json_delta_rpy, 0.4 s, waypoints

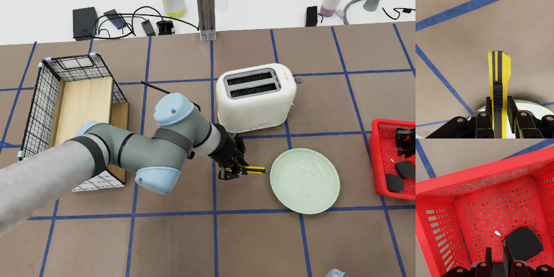R 448 -533 77, 0 1 -100, -39 -92 0, 16. L 415 -85 85, -16 -48 -87, 95 -32 0, 20. Camera 173 -23 799, 43 4 -90, -2 -100 -6

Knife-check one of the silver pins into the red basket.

{"right": {"position": {"x": -4.8, "y": 18.5, "z": 60.4}, "rotation": {"roll": 0.1, "pitch": 0.0, "yaw": -5.4}}, "left": {"position": {"x": 0.2, "y": -0.1, "z": 0.0}, "rotation": {"roll": 0.2, "pitch": 0.2, "yaw": -0.1}, "grip": 0.00}}
